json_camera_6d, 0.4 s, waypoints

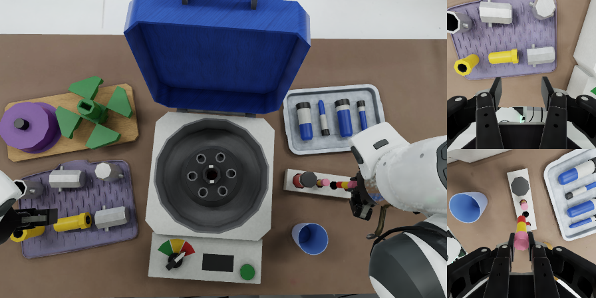R 280 78 607, 10 17 98, 32 -94 13, 21. L -361 133 558, -2 16 99, 100 -7 4, 51. Camera 851, 2 -16 -99
{"right": {"position": [0.280, 0.078, 0.607], "rotation": [-0.941, -0.304, 0.150, 0.323, -0.938, 0.127], "gripper": 0.021}, "left": {"position": [-0.361, 0.133, 0.558], "rotation": [-0.073, -0.984, 0.160, 0.997, -0.068, 0.036], "gripper": 0.051}}

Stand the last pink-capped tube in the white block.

{"right": {"position": [0.318, 0.086, 0.703], "rotation": [-0.971, -0.138, 0.196, 0.167, -0.976, 0.142], "gripper": 0.000}, "left": {"position": [-0.361, 0.133, 0.558], "rotation": [-0.073, -0.985, 0.160, 0.997, -0.068, 0.035], "gripper": 0.051}}
